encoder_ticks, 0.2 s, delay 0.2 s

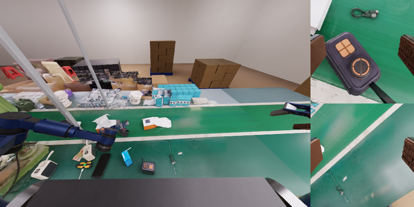R joints 99 -44 -150 -58 -146 -84, 248 -512 493, 57 -3 -82, -53 -78 -34, 75. L joints 31 53 -109 -17 81 -126, 514 294 131, 68 19 -71, 35 -93 8, 69. Torso joints 119. Base. Camera 19 1 760, 79 -1 -62, -1 -100 0
3172,1545,339,1392,391,1093,75,2402,2654,803,1855,2975,616,69,119,0,0,2048

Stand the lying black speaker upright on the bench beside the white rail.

3172,1545,339,1392,391,1093,75,2273,2605,825,1561,2896,630,70,119,0,0,2048
